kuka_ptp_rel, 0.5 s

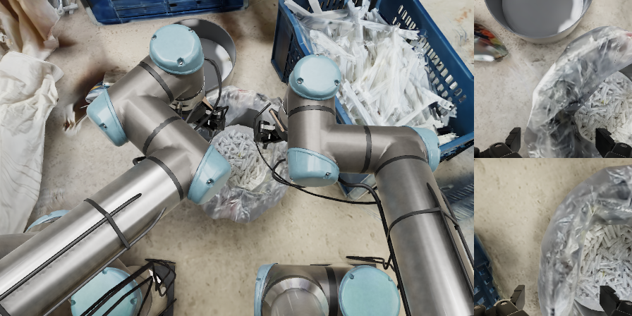R joints 87 -109 134 -115 -87 2, 325 -111 144, 1 5 -100, 9 100 5, 88. L joints 46 -106 124 -107 -88 -218, 350 100 187, 0 5 -100, -11 -99 -5, 87. Camera 14 -4 978, 32 0 -95, -1 -100 -1

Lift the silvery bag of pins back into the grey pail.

R: PTP_REL {A1 0.00, A2 1.82, A3 2.07, A4 -3.90, A5 0.00, A6 0.00}
L: PTP_REL {A1 -0.13, A2 1.79, A3 3.16, A4 -4.94, A5 -0.01, A6 -0.13}
L: GRIP(87.3)
